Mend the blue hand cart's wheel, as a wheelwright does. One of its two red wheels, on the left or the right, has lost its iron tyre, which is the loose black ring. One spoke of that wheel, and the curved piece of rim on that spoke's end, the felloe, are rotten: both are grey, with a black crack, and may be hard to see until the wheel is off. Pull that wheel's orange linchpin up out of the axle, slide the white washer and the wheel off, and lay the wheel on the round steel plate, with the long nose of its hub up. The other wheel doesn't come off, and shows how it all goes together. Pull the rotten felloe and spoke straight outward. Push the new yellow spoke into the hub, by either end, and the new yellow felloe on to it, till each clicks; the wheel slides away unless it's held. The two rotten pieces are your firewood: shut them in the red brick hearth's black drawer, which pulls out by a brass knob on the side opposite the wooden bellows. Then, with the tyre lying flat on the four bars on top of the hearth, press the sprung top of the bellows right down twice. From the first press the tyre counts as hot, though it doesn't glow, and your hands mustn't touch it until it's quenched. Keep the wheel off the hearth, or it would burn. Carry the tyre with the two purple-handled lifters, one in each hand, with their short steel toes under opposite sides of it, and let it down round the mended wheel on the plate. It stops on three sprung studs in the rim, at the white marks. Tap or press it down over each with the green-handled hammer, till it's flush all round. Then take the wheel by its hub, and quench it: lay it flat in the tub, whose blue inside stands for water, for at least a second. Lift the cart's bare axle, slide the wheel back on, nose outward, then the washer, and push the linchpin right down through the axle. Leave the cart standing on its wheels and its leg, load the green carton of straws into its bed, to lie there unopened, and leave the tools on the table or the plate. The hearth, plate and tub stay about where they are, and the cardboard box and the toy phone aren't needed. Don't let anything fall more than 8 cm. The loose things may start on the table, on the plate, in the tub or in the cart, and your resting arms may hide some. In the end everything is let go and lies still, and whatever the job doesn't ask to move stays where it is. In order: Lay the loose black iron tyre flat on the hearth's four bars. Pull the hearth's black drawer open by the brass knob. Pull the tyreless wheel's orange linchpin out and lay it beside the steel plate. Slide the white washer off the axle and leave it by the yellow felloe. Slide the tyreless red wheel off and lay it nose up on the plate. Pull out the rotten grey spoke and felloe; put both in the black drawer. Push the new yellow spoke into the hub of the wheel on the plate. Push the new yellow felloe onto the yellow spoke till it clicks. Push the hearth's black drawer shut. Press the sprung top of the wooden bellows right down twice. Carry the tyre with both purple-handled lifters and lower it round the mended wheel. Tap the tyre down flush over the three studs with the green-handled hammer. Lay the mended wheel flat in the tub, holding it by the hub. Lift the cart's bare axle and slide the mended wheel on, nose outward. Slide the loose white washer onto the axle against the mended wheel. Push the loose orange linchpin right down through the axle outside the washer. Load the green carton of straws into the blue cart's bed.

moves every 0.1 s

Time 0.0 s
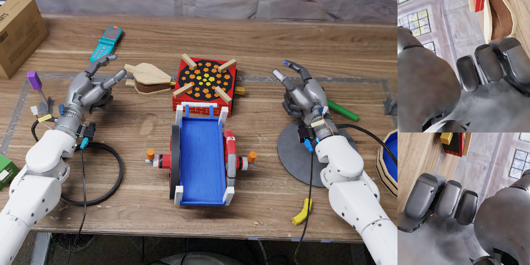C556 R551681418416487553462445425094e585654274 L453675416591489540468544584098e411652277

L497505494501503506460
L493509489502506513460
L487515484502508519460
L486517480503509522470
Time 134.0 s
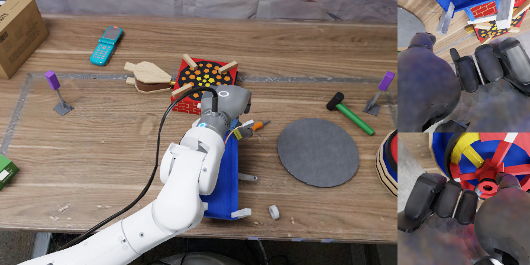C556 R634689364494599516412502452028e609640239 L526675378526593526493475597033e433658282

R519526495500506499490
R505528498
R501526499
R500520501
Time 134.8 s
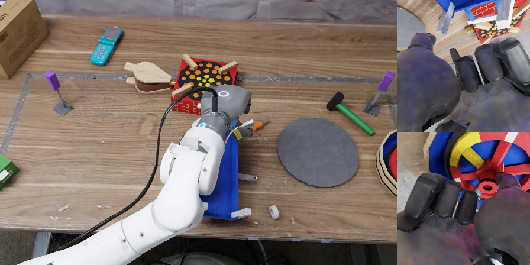C556 R637702363495599516411503455028e605643239 L526675378526593526493475597033e433658282

hold
R500500500500500500520
R500500500500500500520
R500500500500500500516
hold
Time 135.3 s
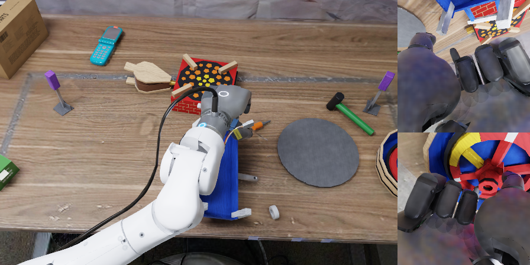C556 R637702363495599516411503455044e605643239 L526675378526593526493475597033e433658282

hold
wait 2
L502508502
L503516504
L504521504
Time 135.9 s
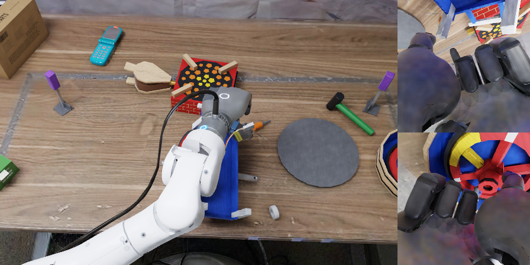C556 R637702363495599516411503455044e605643239 L527678379526593527493474596033e433658281

L504520504
L504516503
L503513502
L502507501
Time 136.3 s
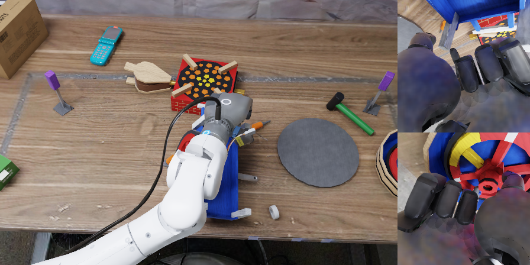C556 R637702363495599516411503455044e605643239 L528684380526593526493475596033e435659281

L501502500
hold
hold
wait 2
R500500500500500500460 L500500500500499500466
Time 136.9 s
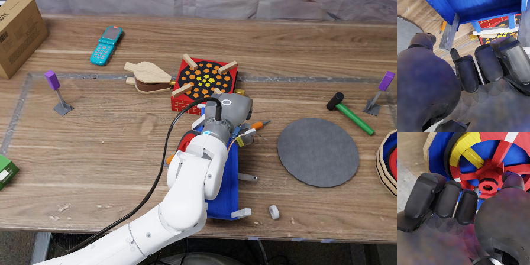C556 R637702363495599516411503455036e605643239 L528684380526593526493475597023e435659281

R500500500500500500460 L500500500500499500466
R500500500500500500474 L500500500500500500490
R500500500500500500474 L500500500500500500490
R500500500500500500474 L500500500500500500490
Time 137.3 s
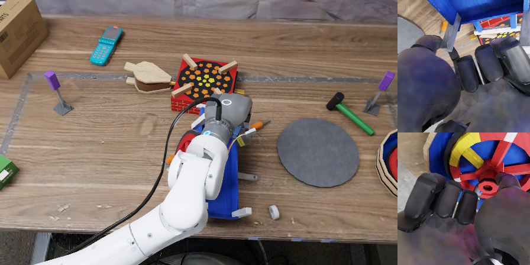C556 R637702363495599516411503455028e606643239 L528684380526593526492475596013e435659280

R500486500 L498498501499500498490
R500472500 L497496502499499496490
R495457502501500503490 L494494503498499494490
R490451502501500507490 L493493503497500493490
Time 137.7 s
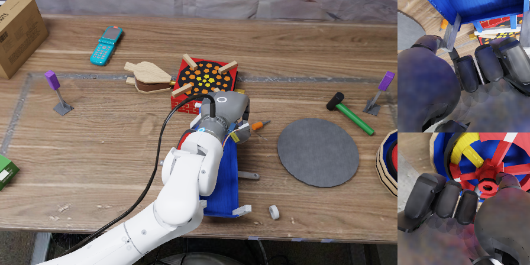C556 R634693363490598515411497455028e608641239 L527682381532592524490478597013e434659280

R476453502501500514490 L490491505497500492490
R465457502501500520490 L488491505497500491490
R457463503501500523490 L486490506496499490490
R456467503502501523490 L484490507495499490490
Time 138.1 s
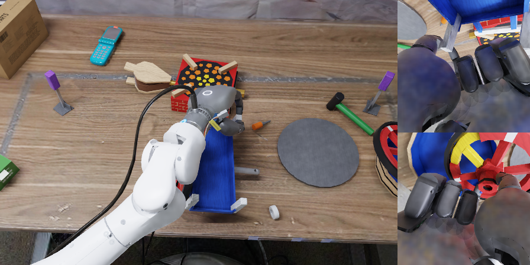C556 R618679362461591514416471455028e609640242 L524679383544588518488486598013e430659278

R452477503501501524490 L483490507496499490490
R449484503501501524490e495506509 L483491508496499490490
R447490502501501524490e493508506 L483492508496499490490
R448494500500501523490 L483493509496500490490
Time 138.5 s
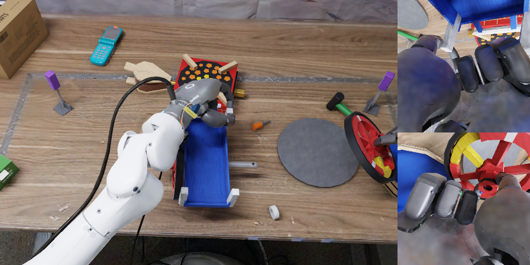C556 R597675363432572515430443456028e606644245 L519676385557581511487495599013e427659276

R446496500500501524490 L484494508496500492490
R443496500500500524490 L484495508497499493490
R443499500500500524490e477517502 L487496507497499494490
R444501500499500525490e475517499 L490497507498499495490
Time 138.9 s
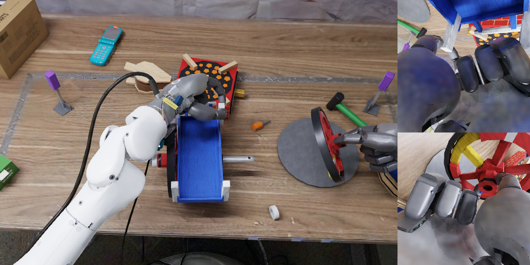C556 R574675363412544515454423456028e596652246 L514674387565576507487502599013e425659275

R449510499499500525490 L493499505
R450516499499500525490 L496500503
R453522499499500524490 L498501501
R457524498499500523490
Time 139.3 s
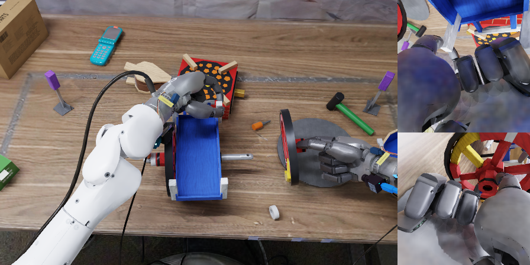C556 R555681364402512515482412456028e581659245 L513674388566575507487502599013e425659274

R465524498498501518490
R471522498498501513490
R480516498499500507490e490502495
R485513498e496500495
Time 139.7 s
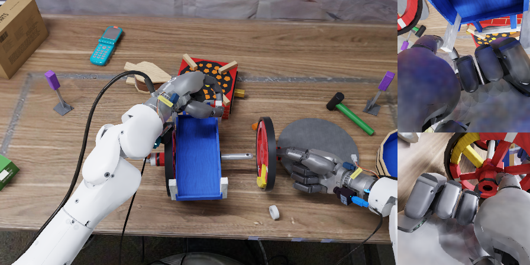C556 R544689364401497516496410457028e573661244 L513674388566575507487502599013e425659274

R493507498
R497502498
hold
hold
R497499499501500499490
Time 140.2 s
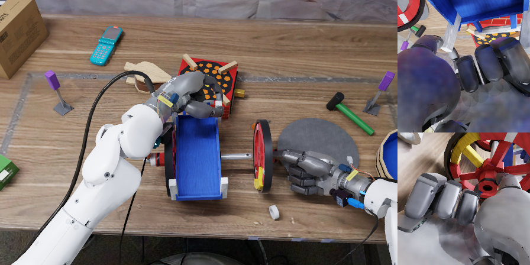C556 R543690363401498516495410457028e572661243 L513674388566575507487502599013e425659274

R494498500500501498490
R494497500
R493497499
R493499499
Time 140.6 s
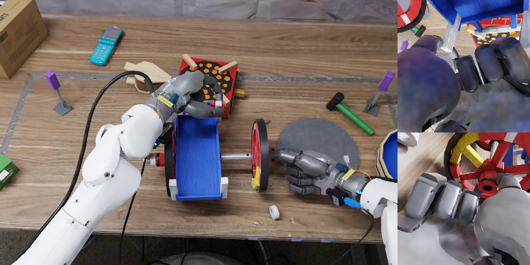C556 R541690363401499517494410457028e571662242 L513674388566575507487502599013e425659274

R492500499
R492500499
R492499499
R492499499
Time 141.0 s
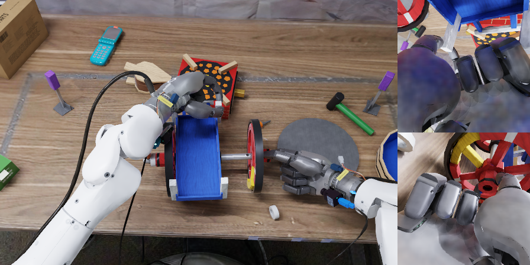C556 R539690363401499517494410458028e570662242 L513674388566575507486502599013e425659274

R492499499
R491499499
R491499499 L502499499
R490499498 L502499499
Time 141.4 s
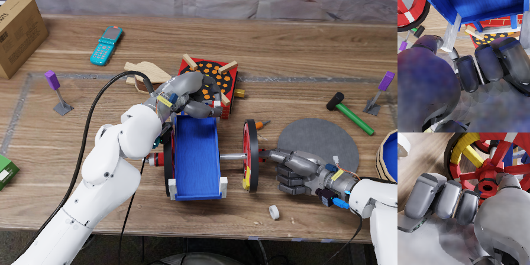C556 R536690363401499517494410457028e569662242 L512674389566575508486502599013e425659274

R491499499 L502499499
R492499499 L502499499
R492499499 L502499499
R492499499 L502499499
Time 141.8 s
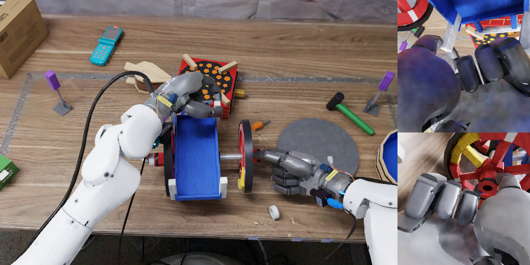C556 R533690363401499517494410458028e567662241 L512674389566575508486502599013e425659274

R492499499 L502499499
R492499499 L502499499
R492499499 L502499499
R492499499 L502499499
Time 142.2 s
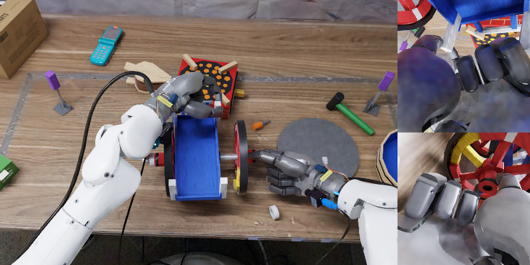C556 R531690363401499517494410458028e566662241 L513674388566575507486502599013e425659274

R492499499
R491499499
R492499500
R492499500
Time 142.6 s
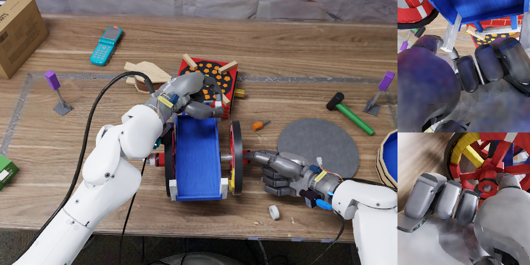C556 R528690363401499517494410458028e564662241 L513674388566575507486502599013e425659274

R492499500
R492498500
R492498499
R491498499
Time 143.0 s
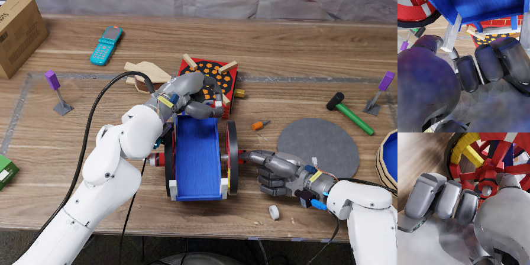C556 R525691363401499517493410458028e563663241 L513674388566575507486502599013e425659274

R491498500
R491498500
R500500500
R500500500500500500490
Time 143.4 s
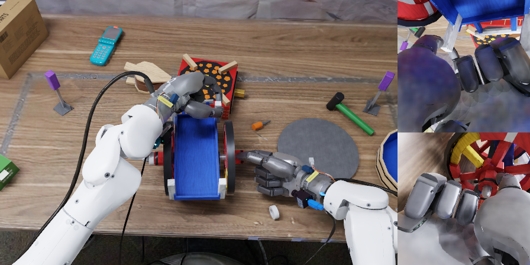C556 R524691363401499517494410458028e562663240 L513674388566575507486502599013e425659274

hold
hold
R504499501
R507498501
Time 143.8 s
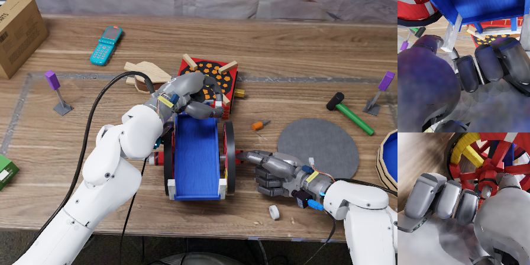C556 R524691363401499517493409458028e563663240 L513674388566575507487502599013e425659274

R510497501
R511497502
R507497502
R503497502
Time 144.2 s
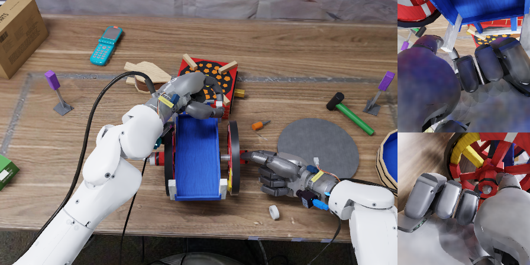C556 R527691363401499517493409458028e564662241 L513674388566575507487502599013e425659274

R503498502
R503498502
R503498502
R502498502
R502498502
R502498501
R502498501
R500498501500500501490
R497498500500500502490
R495498500
R492498500
R491498500
